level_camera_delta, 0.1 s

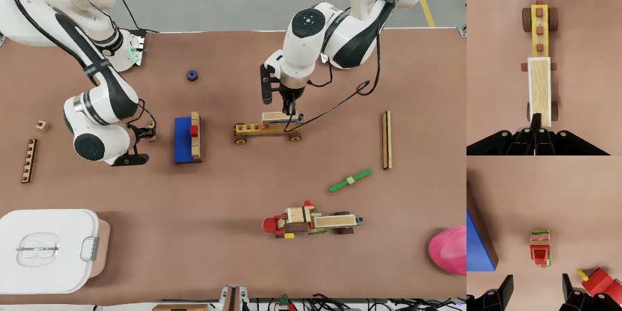R -364 823 409, -3 84 54, -100 1 -7, 63. L 167 733 441, 5 100 0, -1 0 100, 1. Camera 933, -2 94 35, 100 2 0

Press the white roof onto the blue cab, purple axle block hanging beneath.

R500500500500500500501 L504514503500501505499
